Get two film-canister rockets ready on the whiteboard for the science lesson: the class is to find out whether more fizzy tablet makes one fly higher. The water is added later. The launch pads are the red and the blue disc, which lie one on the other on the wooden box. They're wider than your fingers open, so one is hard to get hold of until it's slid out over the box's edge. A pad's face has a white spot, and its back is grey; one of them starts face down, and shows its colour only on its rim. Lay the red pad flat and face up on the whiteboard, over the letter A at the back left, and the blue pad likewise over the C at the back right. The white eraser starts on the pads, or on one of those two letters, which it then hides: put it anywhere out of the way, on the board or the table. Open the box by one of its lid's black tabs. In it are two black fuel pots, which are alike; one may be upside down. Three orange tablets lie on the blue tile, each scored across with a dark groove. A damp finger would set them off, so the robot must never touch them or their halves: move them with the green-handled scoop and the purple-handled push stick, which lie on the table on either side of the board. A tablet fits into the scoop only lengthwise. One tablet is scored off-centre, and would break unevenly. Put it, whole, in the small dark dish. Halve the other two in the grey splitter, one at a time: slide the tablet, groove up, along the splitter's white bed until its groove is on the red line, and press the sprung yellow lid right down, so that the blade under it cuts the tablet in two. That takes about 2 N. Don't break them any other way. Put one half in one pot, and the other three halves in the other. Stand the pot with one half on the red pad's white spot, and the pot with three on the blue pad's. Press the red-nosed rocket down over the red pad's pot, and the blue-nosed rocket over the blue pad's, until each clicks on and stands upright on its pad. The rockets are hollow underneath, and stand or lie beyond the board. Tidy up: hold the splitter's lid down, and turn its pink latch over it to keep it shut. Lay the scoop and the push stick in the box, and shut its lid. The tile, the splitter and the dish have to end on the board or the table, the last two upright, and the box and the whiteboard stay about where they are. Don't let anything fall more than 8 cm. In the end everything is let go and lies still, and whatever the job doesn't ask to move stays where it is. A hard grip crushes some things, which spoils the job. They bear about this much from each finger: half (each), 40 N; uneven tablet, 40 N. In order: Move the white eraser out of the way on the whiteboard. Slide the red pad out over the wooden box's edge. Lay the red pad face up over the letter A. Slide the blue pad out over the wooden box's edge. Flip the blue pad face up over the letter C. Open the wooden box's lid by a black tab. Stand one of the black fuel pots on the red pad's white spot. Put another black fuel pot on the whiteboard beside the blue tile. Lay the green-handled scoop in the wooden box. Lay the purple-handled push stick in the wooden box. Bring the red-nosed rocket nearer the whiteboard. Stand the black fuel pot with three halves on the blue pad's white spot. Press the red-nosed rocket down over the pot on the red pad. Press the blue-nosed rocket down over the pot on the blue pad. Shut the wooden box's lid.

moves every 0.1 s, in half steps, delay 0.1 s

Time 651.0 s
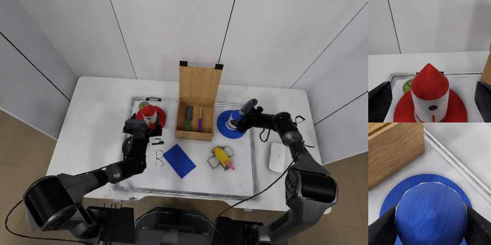C566 R560698347454576546570499572060 L465678341507530595600502492085

R492506497 L564344514514504497465
R492506497 L575358535514504495479
R494506497 L587372553514504495500
R494506497 L593412580510504495500
R494506497 L599450598506506499500
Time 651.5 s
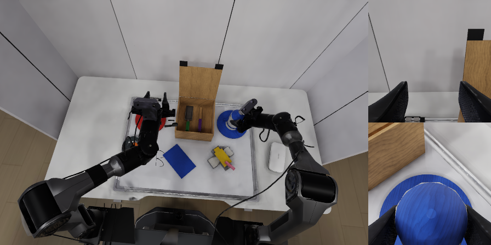C566 R559698347454576546570499572060 L479649349508520598600499492051

R494506497 L598480606504504500500
R494506497 L588492609
R494506497 L568496586
R494506497 L554498565
R494506497 L531492535
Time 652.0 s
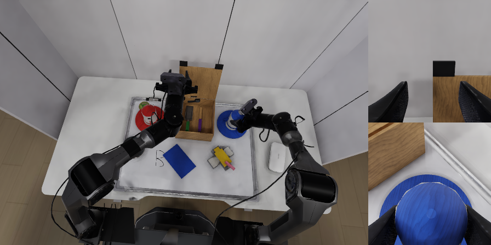C566 R559698347454576546570499572060 L497647370508518598600500492051

R496506496 L517488515
R496506496 L508486503
R495506494 L506484499504504498500
R496506496 L506484499504504498500
R496506496 L504486500
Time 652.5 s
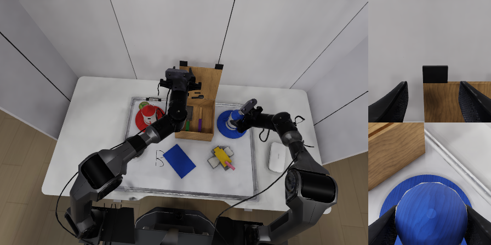C566 R559698347454576546570499572060 L499648373508519598600501491051

R496506496 L502486500
R496506496 L500488500
R496506496 L500490500
R496506496 L498494500
R496506496 L498494498
